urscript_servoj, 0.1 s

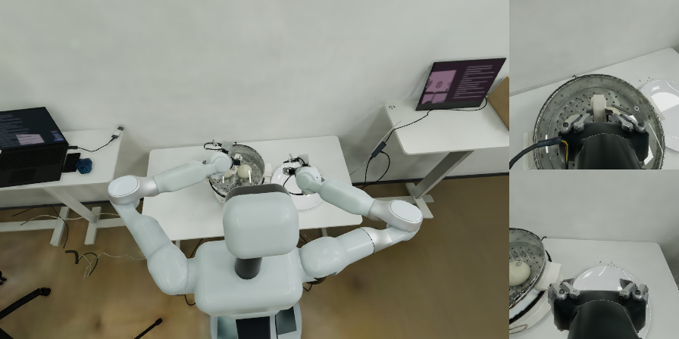R joints 18 18 -61 122 119 -23 56, 525 -269 268, 67 0 -74, 0 -100 0, 90. L joints -31 -55 70 -102 -129 27 -52, 591 16 278, 56 -23 -80, -38 -92 -1, 22. Camera -189 -23 1461, 52 -4 -86, -9 -100 -2
servoj([0.3205, 0.3120, -1.0706, 2.1290, 2.0836, -0.4028, 0.9735]) # right
rq_move(1) # right
servoj([-0.5402, -0.9680, 1.2236, -1.7752, -2.2529, 0.4779, -0.9132]) # left
rq_move(194) # left

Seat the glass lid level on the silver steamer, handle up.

rq_move(0) # right
servoj([-0.5597, -0.9796, 1.2634, -1.7631, -2.2552, 0.4647, -0.8921]) # left
rq_move(255) # left
